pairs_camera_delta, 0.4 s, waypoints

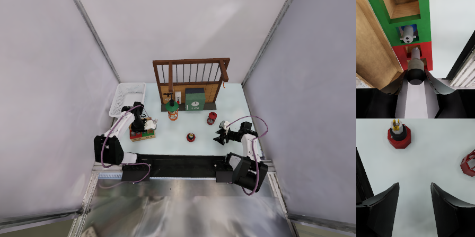R 257 115 906, -80 -12 58, 44 -78 44, 50. L -285 82 935, 1 49 87, 3 87 -49, 25. Camera 961, -2 -50 -86

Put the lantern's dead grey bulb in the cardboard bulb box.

R: position x=+0 y=+0 z=+0 rotation rx=+0.3 ry=-0.2 rz=-0.5 grip=-1 | L: position x=+0 y=+3 z=+10 rotation rx=+0.7 ry=+0.1 rz=-0.2 grip=-25
